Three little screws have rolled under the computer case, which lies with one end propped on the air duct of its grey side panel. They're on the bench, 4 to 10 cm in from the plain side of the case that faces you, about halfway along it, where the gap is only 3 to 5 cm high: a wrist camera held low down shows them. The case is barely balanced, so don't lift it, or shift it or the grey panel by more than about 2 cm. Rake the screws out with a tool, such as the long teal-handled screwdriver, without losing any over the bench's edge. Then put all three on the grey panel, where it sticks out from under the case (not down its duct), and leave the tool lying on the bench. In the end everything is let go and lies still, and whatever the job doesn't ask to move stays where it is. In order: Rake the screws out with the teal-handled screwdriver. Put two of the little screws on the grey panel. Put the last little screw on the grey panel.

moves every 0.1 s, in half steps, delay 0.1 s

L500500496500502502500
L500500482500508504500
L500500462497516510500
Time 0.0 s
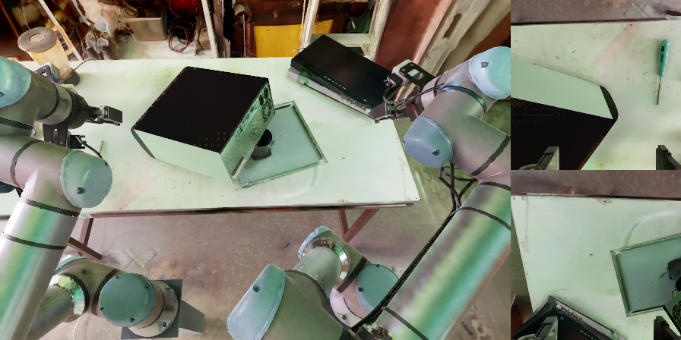C560 R587647376495589546400498494087 L407643368498587549400498499088

L496502437496526518500
L493506411495538526500
L485512388493550533500
L473520367492560541500
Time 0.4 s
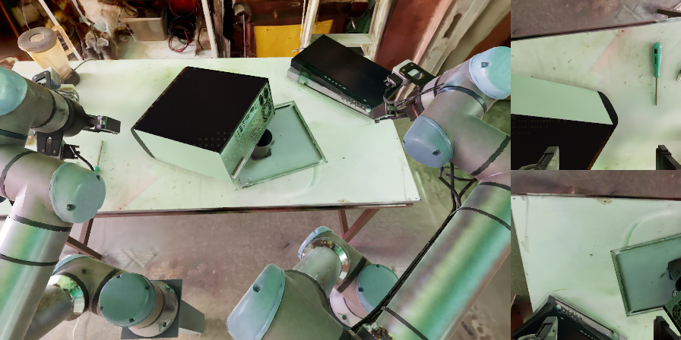C560 R587647376495589546400498494087 L407644360497588548401491511088

L459530351491570547500
L440542341491580553500
L420556339490590559500
L399572343490598563500
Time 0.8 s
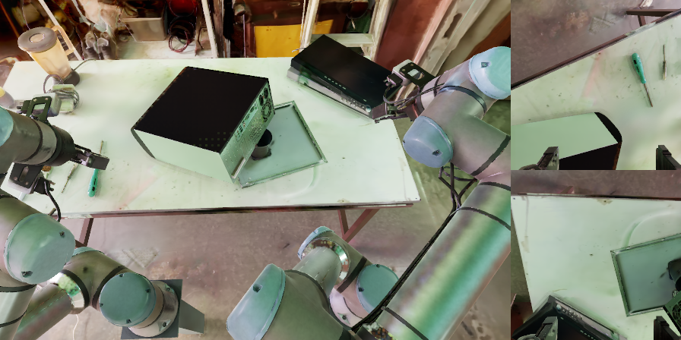C560 R587647376495589546400498494087 L402647342493589546412473540088

L380590355491604567500
L362608374491610571500
L349626398492614576500
L340642430494618580500
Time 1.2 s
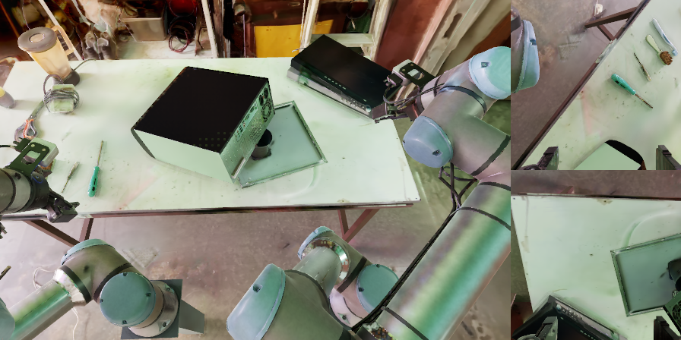C560 R587647376495589546400498494087 L387658324488588546448455573088

L337658461494620582500
L342670496496620582500
L351678527498620584500
L367684559500618582500
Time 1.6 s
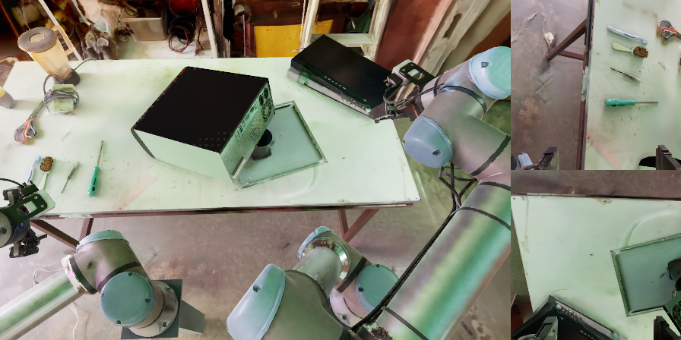C560 R587647376495589546400498494087 L368677319483584551506449586088

L387686585502614583500
L413686606504610581500
L438682620506606579500
L463674629508600575500
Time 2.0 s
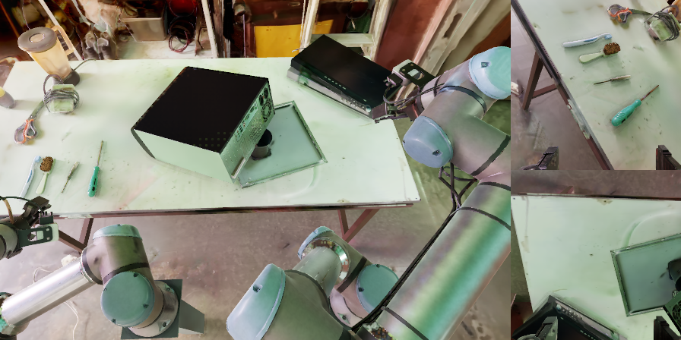C560 R587647376495589546400498494087 L354699329482578560560460569088

L485662631509594571500
L505648627510586565500
L520632619510576559500
L531616608511566553500
